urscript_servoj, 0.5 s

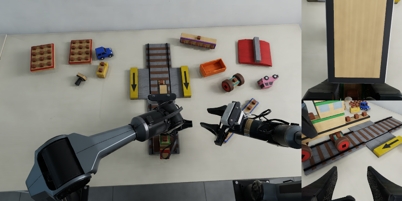R joints -11 92 -18 -85 -54 27, 255 -171 91, 44 74 -50, 86 -52 -1, 55. L joints -59 108 -79 9 60 -64, 222 -15 103, 21 -1 -98, -1 -100 1, 31. Camera -25 34 827, 43 -1 -90, -3 -100 0
servoj([-0.1956, 1.6125, -0.3183, -1.4831, -0.9471, 0.4630]) # right
rq_move(114) # right
servoj([-1.0355, 1.8928, -1.3790, 0.1598, 1.0405, -1.1208]) # left
rq_move(175) # left

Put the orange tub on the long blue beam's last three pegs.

servoj([-0.1964, 1.6105, -0.3168, -1.4844, -0.9461, 0.4630]) # right
rq_move(113) # right
servoj([-1.0506, 1.9051, -1.3456, 0.1574, 1.0105, -1.1476]) # left
rq_move(255) # left
